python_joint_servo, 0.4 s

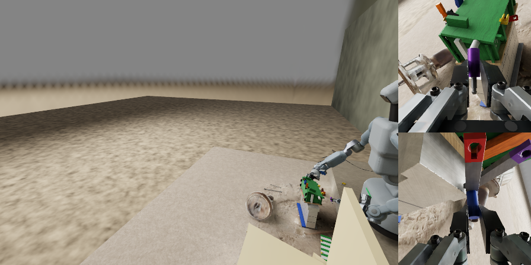R joints -44 54 -23 51 -49 42 19, 484 -134 212, 50 79 -35, 50 7 87, 13. L joints 105 -38 -30 -92 -7 -40 22, 311 267 339, 63 -70 -34, -76 -49 -41, 12. Camera 602 1836 1219, 44 -86 -28, -89 -45 0
right.servo_j([-0.762, 0.943, -0.408, 0.890, -0.856, 0.738, 0.327])
right.gripper.move(0.013)
left.servo_j([1.825, -0.671, -0.528, -1.601, -0.122, -0.693, 0.376])
left.gripper.move(0.012)

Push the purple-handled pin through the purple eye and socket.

right.servo_j([-0.720, 0.922, -0.513, 0.889, -0.801, 0.710, 0.366])
right.gripper.move(0.000)
left.servo_j([1.793, -0.710, -0.482, -1.485, -0.465, -0.770, 0.586])
left.gripper.move(0.000)
